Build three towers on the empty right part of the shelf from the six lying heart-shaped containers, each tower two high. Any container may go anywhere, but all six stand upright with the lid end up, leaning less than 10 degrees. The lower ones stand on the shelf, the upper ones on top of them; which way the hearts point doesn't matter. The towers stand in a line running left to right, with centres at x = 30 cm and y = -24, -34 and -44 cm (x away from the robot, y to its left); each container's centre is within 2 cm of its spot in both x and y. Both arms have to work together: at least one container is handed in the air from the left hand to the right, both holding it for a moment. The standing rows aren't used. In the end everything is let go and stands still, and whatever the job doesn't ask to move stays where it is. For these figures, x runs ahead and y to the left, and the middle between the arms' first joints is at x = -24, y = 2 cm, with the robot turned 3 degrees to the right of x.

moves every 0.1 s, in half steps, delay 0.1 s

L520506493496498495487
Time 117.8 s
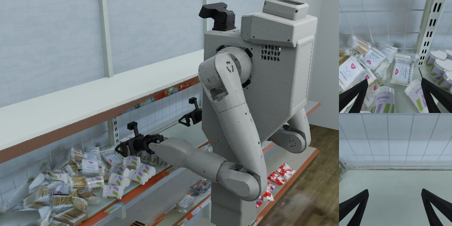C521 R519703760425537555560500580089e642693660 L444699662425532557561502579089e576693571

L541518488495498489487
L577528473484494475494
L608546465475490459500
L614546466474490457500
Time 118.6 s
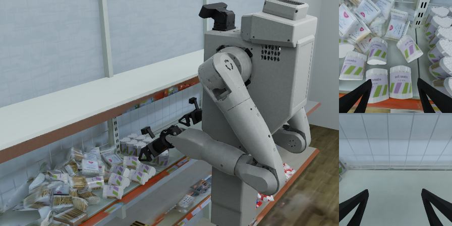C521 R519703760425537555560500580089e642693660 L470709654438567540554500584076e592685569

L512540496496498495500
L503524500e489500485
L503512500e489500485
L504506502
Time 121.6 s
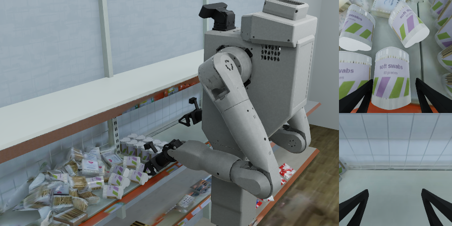C521 R519703760425537555560500580089e642693660 L473730658440571537554501584070e586686565

hold
L497498500
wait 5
R495494489498498501500 L496498498501500502495
R486490478497498500500 L495498496501500502495
R477484462487488499500 L496500495500500500490
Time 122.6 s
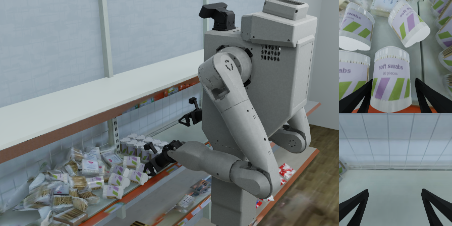C521 R519703760425537555560500580089e642693660 L473730658440571537554501584068e586687565

R470478452477480499500e504506529 L499500496500500500490
R466470450471474501500e501510546 L499500496500500500490
R463464450471468501500 L500502497499500498490e491500487
R463464450468466501500 L502502499499500498495e487500485
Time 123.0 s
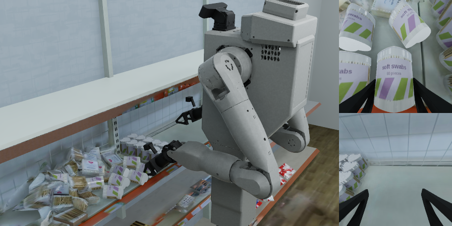C521 R513701750420545539549513586089e642693663 L473730658440570538554501584058e586687565

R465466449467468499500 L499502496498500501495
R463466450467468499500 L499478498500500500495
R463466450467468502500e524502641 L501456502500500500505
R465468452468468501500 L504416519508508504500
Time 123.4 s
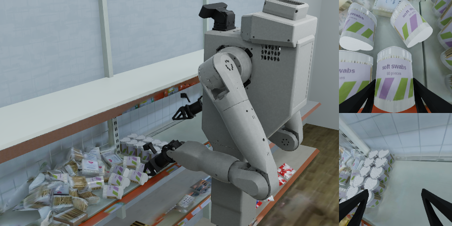C521 R505694737414550504527539588089e638696676 L473729657440571537554501584058e584687562

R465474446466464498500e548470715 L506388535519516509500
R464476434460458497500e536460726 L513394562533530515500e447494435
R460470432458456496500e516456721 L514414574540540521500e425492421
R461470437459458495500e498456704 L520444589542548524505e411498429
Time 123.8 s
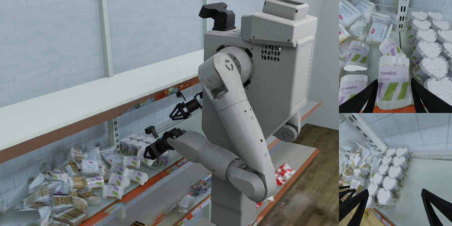C521 R500690729414548483513553584089e643695697 L474709667442559556564491576053e579686557

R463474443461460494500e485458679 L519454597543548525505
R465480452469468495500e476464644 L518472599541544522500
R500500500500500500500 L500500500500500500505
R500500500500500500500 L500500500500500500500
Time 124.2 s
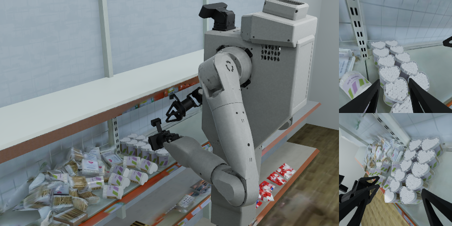C521 R495687718420543458499568573089e641691719 L479700684457531585585484549048e565687549

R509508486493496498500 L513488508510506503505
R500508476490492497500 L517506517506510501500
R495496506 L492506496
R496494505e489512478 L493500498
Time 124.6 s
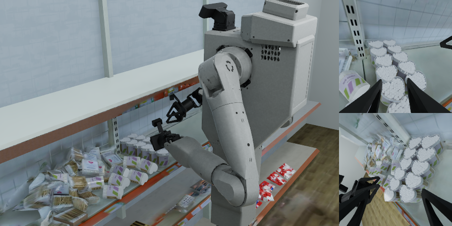C521 R496688718420543458499569573089e643689722 L480701685458531585586483549042e565687549

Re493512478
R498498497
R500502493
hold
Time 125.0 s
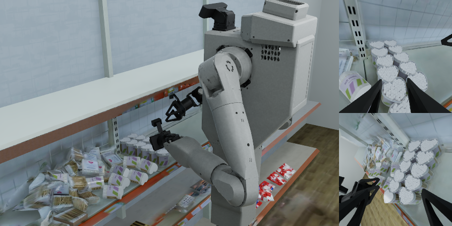C521 R495687719420543459499568573089e641691720 L480701685457531585586483549042e565687549

hold
hold
L501506482492496496535
L502510466486490495535
L504508445471480491522
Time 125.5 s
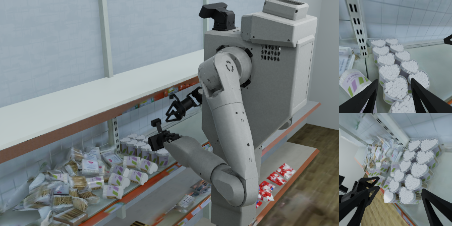C521 R495687719420543459499568573089e641691719 L479701684457533584585484550054e564687549

L514520431458474483500
L515514432460474482500
L514508441464474484500
L509510451469478488500
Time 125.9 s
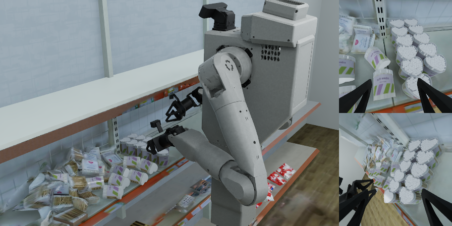C521 R495687719420543459499568573089e641691719 L480705669447559561573494568076e573685550

L509506461477482489500
L508506470487490492500e515498507
L507506472492494496500e502492486
L507504485
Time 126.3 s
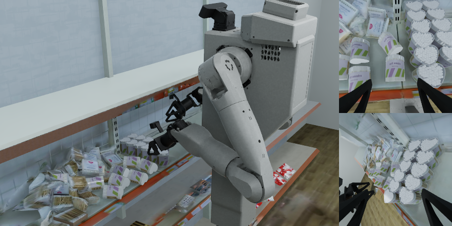C521 R495687719420543459499568573089e641691719 L481706662445570546565501576076e580686556

L503504490
hold
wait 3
L501514502
L498526504
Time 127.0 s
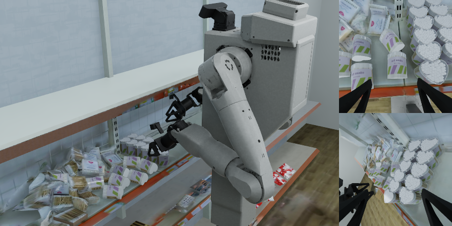C521 R495687719420543459499568573089e641691719 L481706660445571544564502576076e579685554

L493546510502496499500
L491562514
L488558514e473510500
L485544516500498500500e466512498
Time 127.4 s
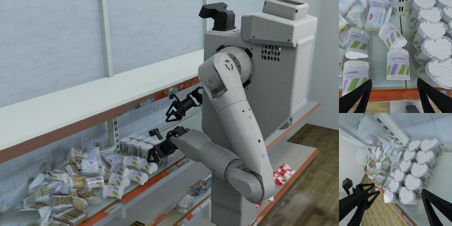C521 R495687719420543459499568573089e641691719 L480716661445571543562501578076e579685554

L482532516
L479526513
L482530513
L484532512
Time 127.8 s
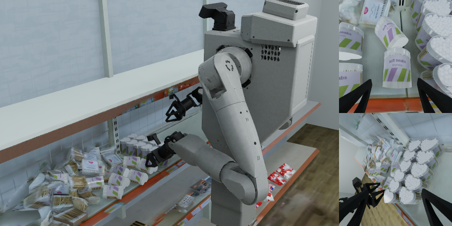C521 R495687719420543459499568573089e641691719 L477722664444571543562501578076e574687555

L487530512e468508496
L487530512e466508495
L487528509
L489524505
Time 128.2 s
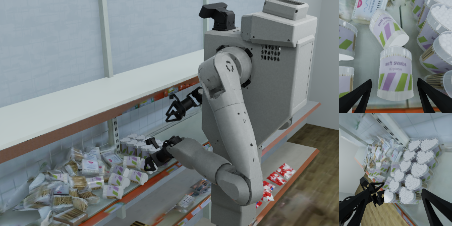C521 R495687719420543459499568573089e641691719 L476728666445571544562500578076e570689555

L494512505
L496504505
L498500504
L498500504
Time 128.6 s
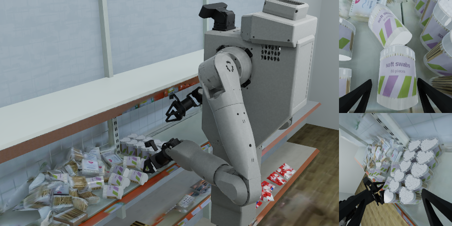C521 R495687719420543459499568573089e641691719 L474731666444571543562501578076e568689555

hold
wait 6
R498498501 L501500502500500500495
R497494502 L504500505500500500495
R491490501e502480550 L504500505500500500490
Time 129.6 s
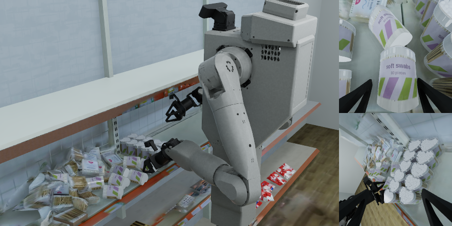C521 R495687719420543459499568573089e641691719 L474731666444571543562501578074e568689555

R487486499498498501500e500474567 L505500506500500500490
R485490503502496499500 L502500503500500500490e487500492
R485494516504498499500 L501500502500498500490e483500487
R485498503e496476552 L500498500500500500490
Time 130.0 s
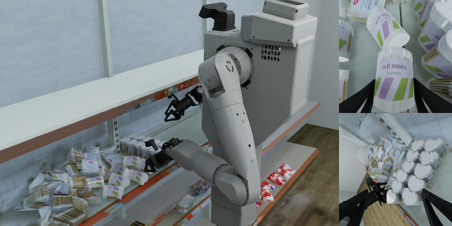C521 R493685718421543457498569572089e641687728 L475731668444571543562501579059e568690555

R490500493e502468560 L498500497500500500490
R497504502 L499476498500500500495
R494500519 L500454500500500500495
R496500508e502468550 L501406502504502502495
